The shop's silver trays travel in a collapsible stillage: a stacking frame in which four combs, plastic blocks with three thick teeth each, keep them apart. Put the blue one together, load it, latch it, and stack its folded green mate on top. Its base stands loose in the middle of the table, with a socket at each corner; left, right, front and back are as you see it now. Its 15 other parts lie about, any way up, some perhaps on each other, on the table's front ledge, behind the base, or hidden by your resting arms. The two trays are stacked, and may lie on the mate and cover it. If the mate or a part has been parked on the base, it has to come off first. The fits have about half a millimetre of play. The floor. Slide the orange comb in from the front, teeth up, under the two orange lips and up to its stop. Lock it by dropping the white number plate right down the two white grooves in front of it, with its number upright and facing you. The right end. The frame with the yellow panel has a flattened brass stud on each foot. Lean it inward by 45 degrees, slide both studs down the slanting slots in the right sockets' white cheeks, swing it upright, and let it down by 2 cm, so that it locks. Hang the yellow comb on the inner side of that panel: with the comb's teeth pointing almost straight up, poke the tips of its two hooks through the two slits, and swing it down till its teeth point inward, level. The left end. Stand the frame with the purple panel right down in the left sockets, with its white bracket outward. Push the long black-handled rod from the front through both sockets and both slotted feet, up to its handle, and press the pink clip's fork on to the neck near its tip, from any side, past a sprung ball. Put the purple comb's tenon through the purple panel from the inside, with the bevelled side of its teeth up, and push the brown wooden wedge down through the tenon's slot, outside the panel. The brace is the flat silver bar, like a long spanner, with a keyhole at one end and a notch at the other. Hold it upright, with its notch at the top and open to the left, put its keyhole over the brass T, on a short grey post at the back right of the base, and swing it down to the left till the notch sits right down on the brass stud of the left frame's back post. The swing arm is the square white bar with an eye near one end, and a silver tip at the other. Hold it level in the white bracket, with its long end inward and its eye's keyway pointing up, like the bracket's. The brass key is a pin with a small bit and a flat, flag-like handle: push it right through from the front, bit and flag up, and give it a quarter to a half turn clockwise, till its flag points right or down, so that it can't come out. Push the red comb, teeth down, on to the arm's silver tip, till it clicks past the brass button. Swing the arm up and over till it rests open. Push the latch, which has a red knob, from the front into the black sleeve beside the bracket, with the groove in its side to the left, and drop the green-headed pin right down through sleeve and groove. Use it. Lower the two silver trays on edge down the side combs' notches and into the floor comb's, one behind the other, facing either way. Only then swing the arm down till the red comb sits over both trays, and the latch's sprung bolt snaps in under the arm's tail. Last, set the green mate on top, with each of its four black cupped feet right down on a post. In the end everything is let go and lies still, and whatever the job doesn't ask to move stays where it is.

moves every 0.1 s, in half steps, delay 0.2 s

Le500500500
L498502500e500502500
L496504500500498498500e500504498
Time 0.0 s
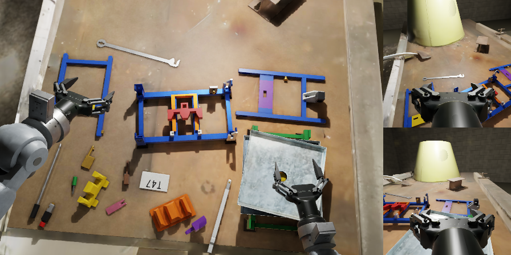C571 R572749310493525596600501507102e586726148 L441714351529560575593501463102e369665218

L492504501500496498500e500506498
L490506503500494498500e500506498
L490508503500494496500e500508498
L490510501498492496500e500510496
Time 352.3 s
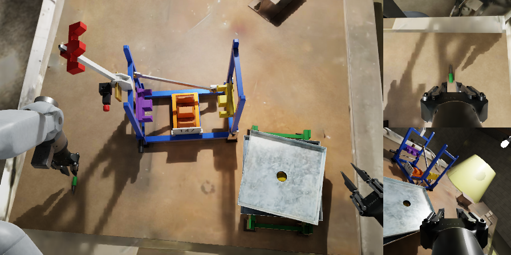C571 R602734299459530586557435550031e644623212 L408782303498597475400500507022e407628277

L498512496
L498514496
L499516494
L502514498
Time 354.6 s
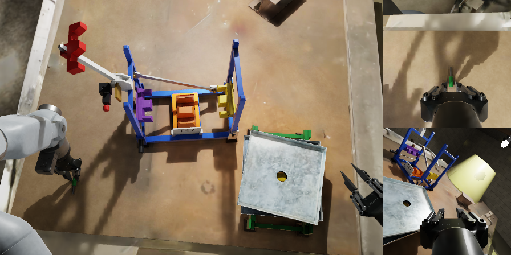C571 R602734299459530586557435550031e644623212 L407788301497597474400499507017e410632281

L508504499500500498489
L508504499500500498489
L508504499
L508504499
L508504499
L508504499
L508504499
L508504499
L508504499
L508504499
L508504499
L508504499
L508504499
L508504499
L508504499
L508504499
L508490499
L508474499
L506448503504502498490
L507434507506504495490
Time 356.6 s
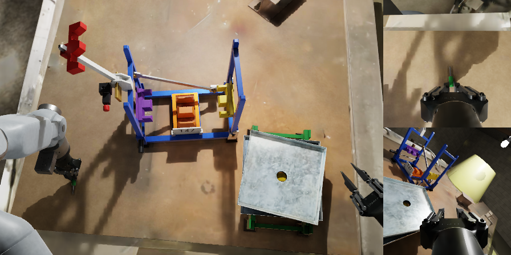C571 R602734299459530586557435550031e644623212 L408787301498597474400499507012e410631280

L517426522513512490490
L524422533519518488490
L532412549524524485490
L533404557526528485490
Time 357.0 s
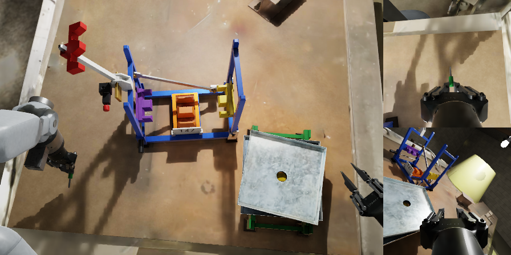C571 R602734299459530586557435550031e644623212 L409774306500598482401503514012e407621272

L531400563526530485490
L528400567527532487490
L522402572527532487490
L521402574525534487490
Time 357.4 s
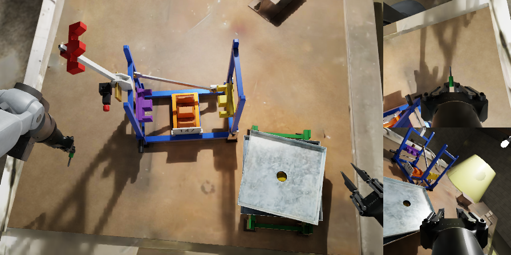C571 R602734299459530586557435550031e644623212 L415754318508600500407508536012e401610258

L513402581525534487490e492486469
L510402587526536485490
L510406585526536483490
L507414582526536481490
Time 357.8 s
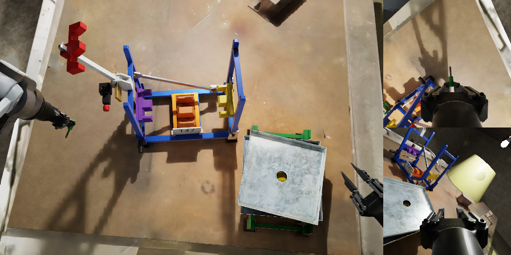C571 R602734299459530586557435550031e644623212 L419736331518598511419509558012e399606250

L510424571526532479490e448552486
L511438561525526475490e440566487
L522446548525522469490
L520452536525520471490
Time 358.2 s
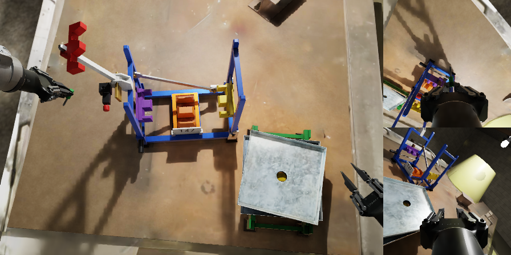C571 R602734299459530586557435550031e644623212 L423718348539589522441506581012e393612247

L525462521523516469490
L529466511522512467490
L538468498522508465490e454568465
L545468489522506463490
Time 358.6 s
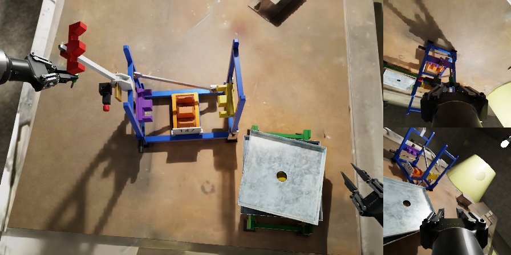C571 R602734299459530586557435550031e644623212 L428709354559575528454503589012e386622246

L552468480524502461490
L554468478524500463490
L548478476521500469490
L540482481517498476490
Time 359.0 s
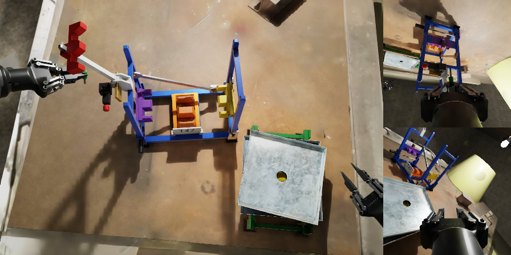C571 R602734299459530586557435550031e644623212 L438702352579548538457499590012e375638236

L529486487512498482490
L523488489509500489490e489588471
L512490497506500495490e494564483
L508492499
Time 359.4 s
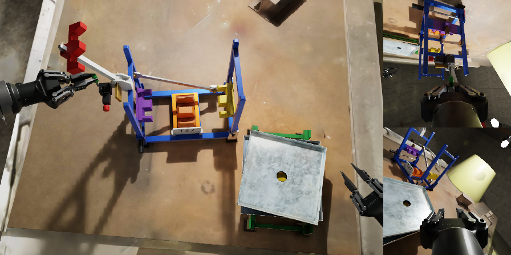C571 R602734299459530586557435550031e644623212 L444699348585532543456496590012e371653227

L502496502
hold
hold
hold
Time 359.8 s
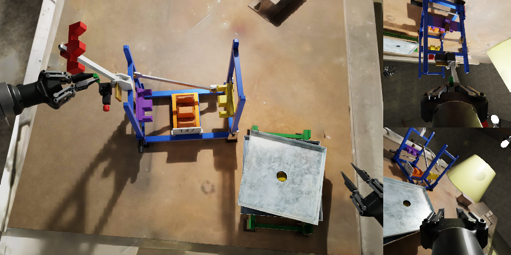C571 R602734299459530586557435550031e644623212 L445698348585529543456495590012e370660225

L502496500
hold
hold
hold
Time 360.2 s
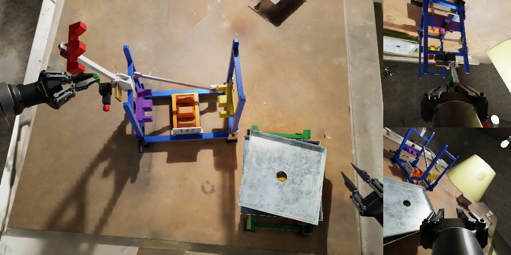C571 R602734299459530586557435550031e644623212 L445698348585529543456495590012e370659226

hold
hold
L502506500
L504512502
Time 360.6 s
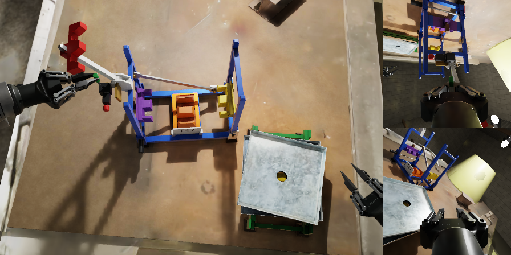C571 R602734299459530586557435550031e644623212 L445698348585529544456495590012e370659225

L504514502
L504510502498500500490
L500508504e500494504
hold
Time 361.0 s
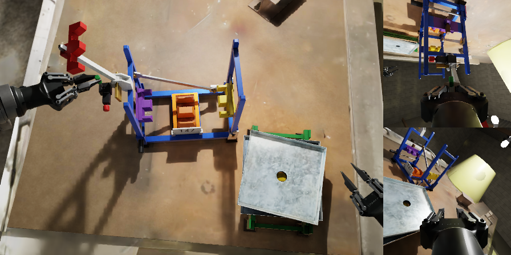C571 R602734299459530586557435550031e644623212 L446700348585529543456496590012e370657226

hold
hold
hold
hold
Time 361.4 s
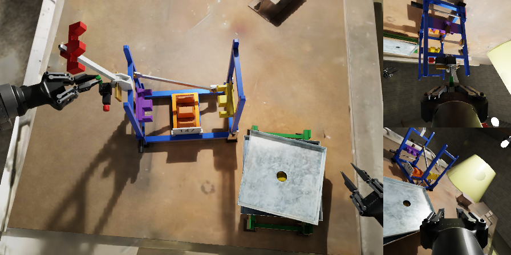C571 R602734299459530586557435550031e644623212 L446701348585530544456496589012e370656227

L500504500
L500506500
L500506500
L500504502
L500506502
L498506502
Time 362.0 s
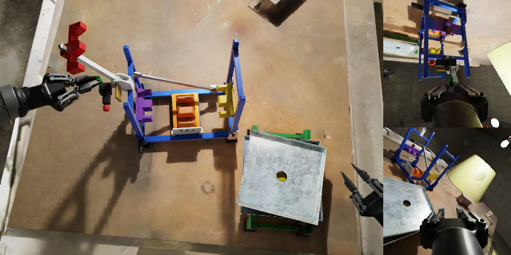C571 R602734299459530586557435550031e644623212 L446702348585530543455496589012e370656227

L498510500
L500516500
L500512500
L498508500
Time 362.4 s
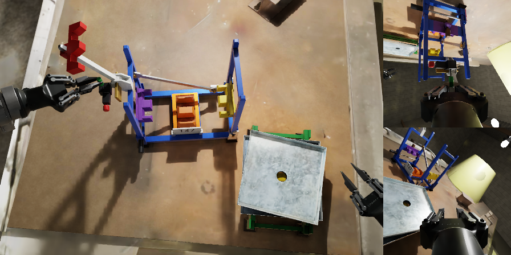C571 R602734299459530586557435550031e644623212 L446704348585530544455496589012e371654228

L498510502
L498510502
L500510500
L500512500
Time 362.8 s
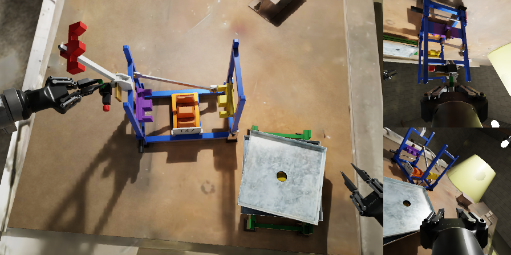C571 R602734299459530586557435550031e644623212 L446707348585530544455496589011e371652230

L500512500
L498508500
L498504500
L498504500
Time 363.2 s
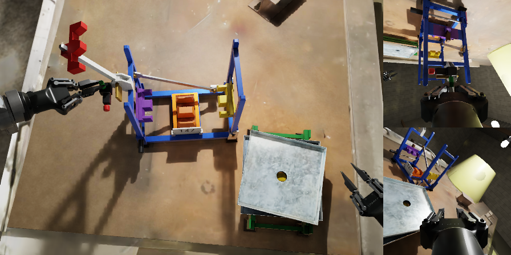C571 R602734299459530586557435550031e644623212 L446708348585530544455496589011e371652231

L498504500
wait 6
L498502500500500500520
L498502500500500500520
L500500500500500498516
L504492502502500498505
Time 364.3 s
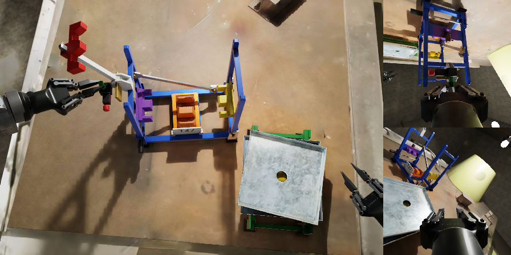C571 R602734299459530586557435550031e644623212 L446709348585530544456496589014e372651231

L504492502
L504490502
L504492500
L491486493
L480482486
L466478482
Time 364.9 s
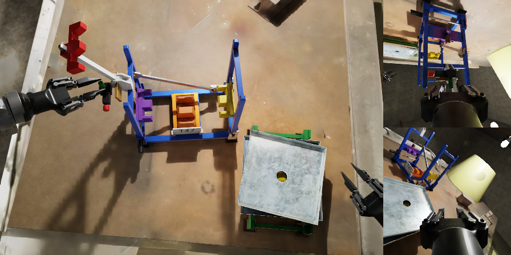C571 R602734299459530586557435550031e644623212 L445710348585530544455496589030e372654230

L457470479
L463462490504498496500
L475470495
L489486495
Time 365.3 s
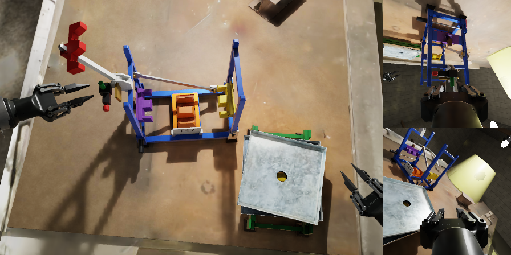C571 R602734299459530586557435550031e644623212 L437708344585531543455497589030e370674220

L498492498
L502494500
L502494500
L502494500
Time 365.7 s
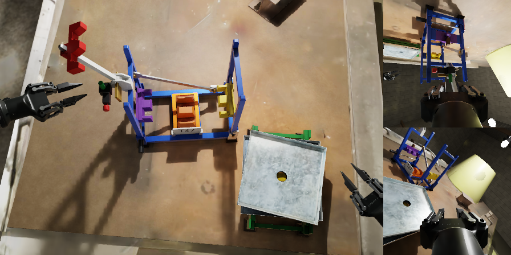C571 R602734299459530586557435550031e644624211 L435706343585531544455496589030e371676219

L502492500
L502492500
L502492500
L502492500
L502492500
L502494500
L502494500
L502496500
L502496500
R494504501e502502500 L502496500
R480510504498496498500e506512497
R459518509498490500500e511524493
R443520515498486500500e517538488
R436526518496484498500e520548484
R430526524496482498500e522558479
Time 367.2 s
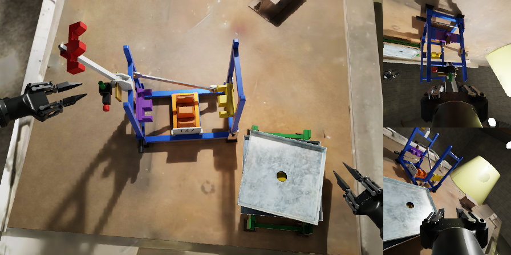C571 R596737300455532584554435554031e646627210 L435705343585530544455496589030e371676219

R431524528496482498500e523568473
R441520531496486496500e522574467
R452516534495488494500e518578462
R466510534495490494500e513580458
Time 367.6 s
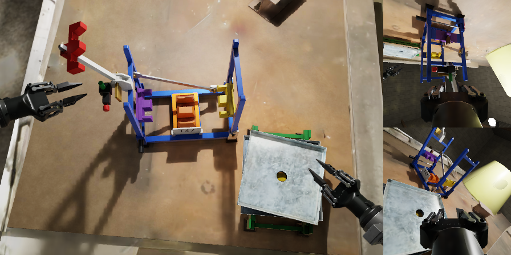C571 R582744304445537575545437563031e650639206 L435705343585530544455496589030e371676219

R484504536493496495500e509580455
R502502534491500493500e504578449
R517496528489504495500e498576448
R535494522487508495500e494572446
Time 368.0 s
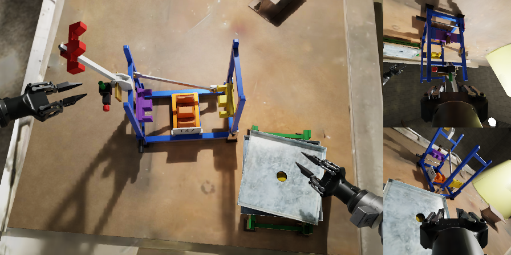C571 R576747310443544569537439570031e653655197 L435705343585530544455496589030e371676219

R544490517488510497500e488566447
R551488508488510499500e486560449
R554492500486510500500e485552453
R552492496488512501500e483542460
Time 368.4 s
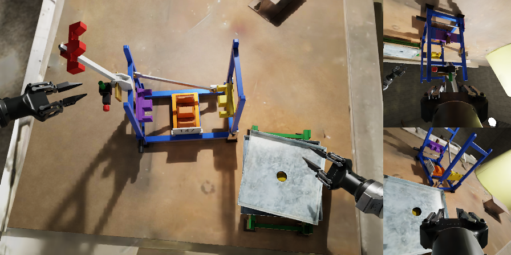C571 R582747313447553566539446575031e651669186 L435705343585530544455496589030e371676219

R543490493490510501500e486532465
R533494490492508501500e489524475
R522494497496506500500e492514485
R508500499e497506494
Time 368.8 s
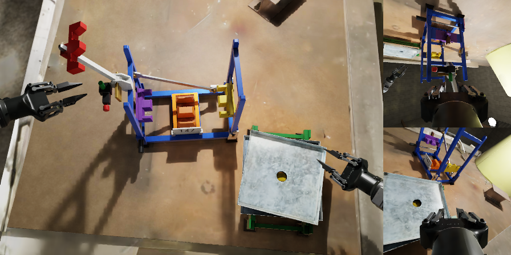C571 R591746311451559564544453577031e648677179 L435705343585530544455496589030e371676219

hold
hold
hold
hold
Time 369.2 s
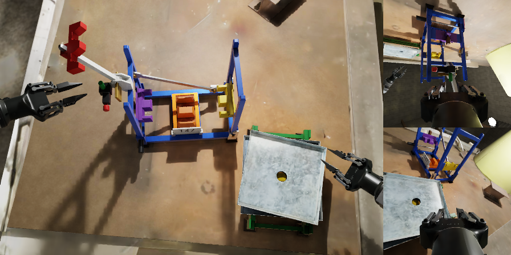C571 R593745311452560564545454576031e648677179 L435705343585530544455496589030e371676219

R497506506494498501493
R491512511490496499493
R489520523483492494495
R481528528475490495500
R484542536466484488500
R478558537460482484500
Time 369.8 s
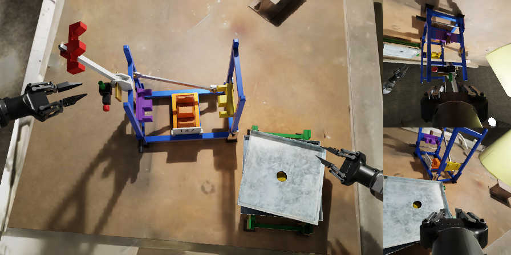C571 R589747314449564557544462581025e651662194 L435705343585530544455496589030e371676219

R471550542463482490500
R471544544467484492500
R479534541475488493500
R482528534479490494500
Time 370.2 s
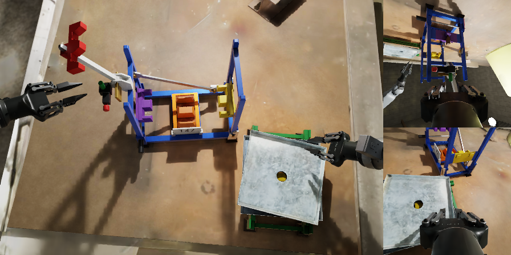C571 R584756321449580532532484593025e644636233 L435705343585530544455496589030e371676219

R491520523483494496500
R494514519490496497500
R497508508
R498504504
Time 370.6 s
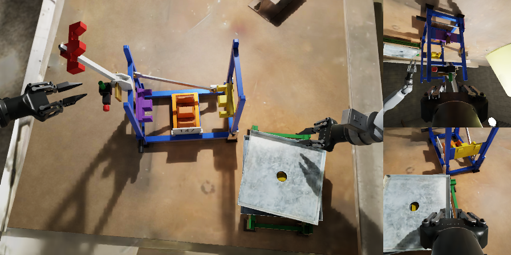C571 R581760327450585517526496597025e635636250 L435705343585530544455496589030e371676219

R498500500
R496500500
R496500498
R496500498
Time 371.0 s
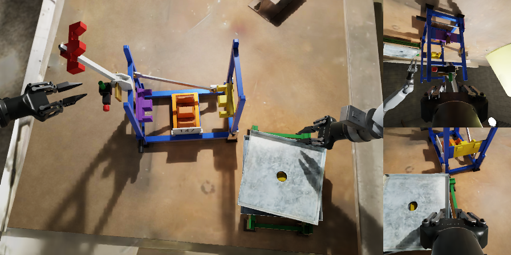C571 R581761328450585515525497597025e634636252 L435705343585530544455496589030e371676219

R496500498
R496500498
R496500498
R496500498
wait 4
R490514503500500498500
R484524504498498496500
R488520501
R495516507
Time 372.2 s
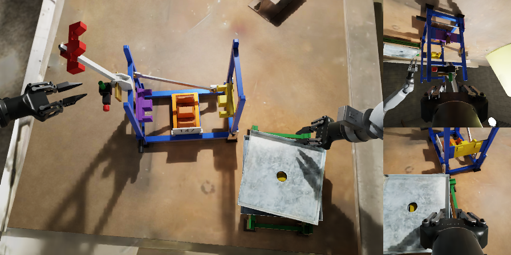C571 R579763328451586515525498597025e633637253 L435705343585530544455496589030e371676219

R495516507
R494514505
R498508504
R499508506
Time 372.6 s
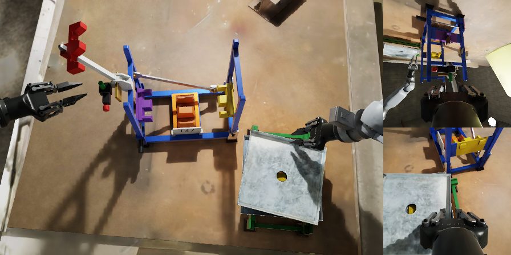C571 R577766328451586513524498597025e631639256 L435705343585530544455496589030e371676219

R497510506
R495512507
R495512507
R497506506
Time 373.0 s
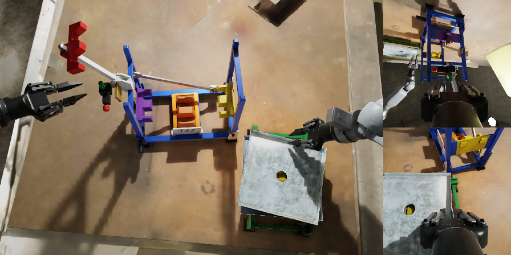C571 R576769328451586513524499597025e630640258 L435705343585530544455496589030e371676219

R500502504
R502498504
R502498504
hold
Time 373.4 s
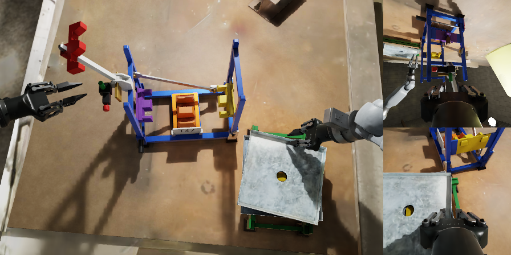C571 R575770328451586513524499597025e630641259 L435705343585530544455496589030e371676219

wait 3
R502500502500500500476
R502500502500500500476
R500500500500500500486
hold
hold
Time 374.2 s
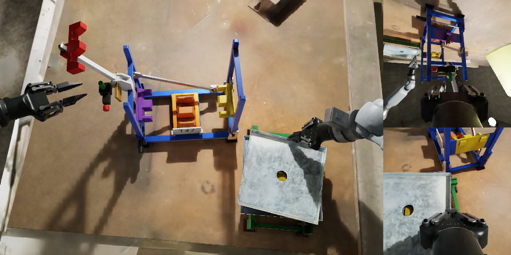C571 R576770329451586514524498597002e630641258 L435705343585530544455496589030e371676219

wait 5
R500490498504500500499
R500478498508500497499
R500458496514500496499
R498444496518500496499
R497428490522502495499
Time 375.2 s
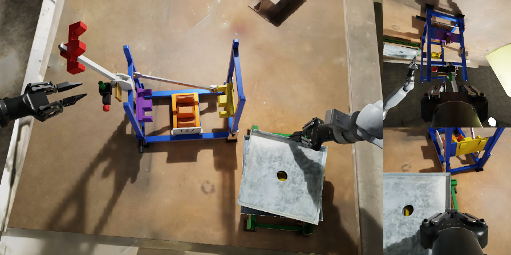C571 R576767329453586518524493597002e632638255 L435705343585530544455496589030e371676219

R494418487526500495499
R492410479528498495499
R487406473530500495499
R484408470532500494499
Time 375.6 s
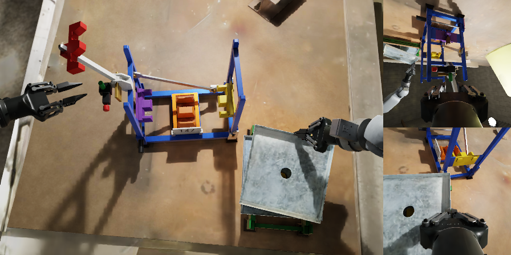C571 R576752328457584533524475594002e638631241 L435705343585530544455496589030e371676219

R482410466532498494499
R487446477518498498499
R489480489
hold
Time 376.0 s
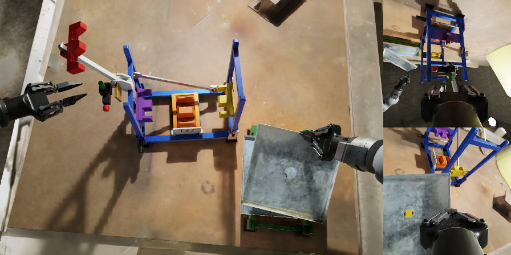C571 R575736323461577550522455587002e644629223 L435705343585530544455496589030e371676219

hold
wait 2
R502486496506502497499
R499472488512502497499
R486456482518498498499
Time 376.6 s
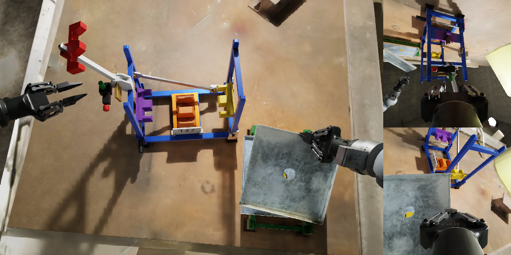C571 R574734322460577551522454586002e645629220 L435705343585530544455496589030e371676219

R479450478522498497499
R452452487524496497499
R427458494526492499499
R405454499530488497499
